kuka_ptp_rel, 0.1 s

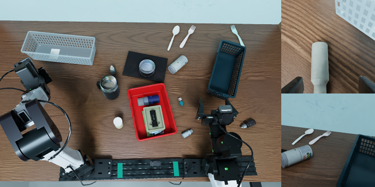R joints 4 0 1 -4 5 -6, 241 -249 188, 100 -2 -4, -1 -99 11, 92. L joints 30 105 54 10 -4 -3, 398 502 91, 63 45 -63, 58 -81 0, 48. Camera 4 45 891, 36 -2 -93, -1 -100 2

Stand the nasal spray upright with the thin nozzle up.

L: PTP_REL {A1 -0.01, A2 0.17, A3 -0.03, A4 0.37, A5 0.18, A6 -0.28}
L: GRIP(48.4)
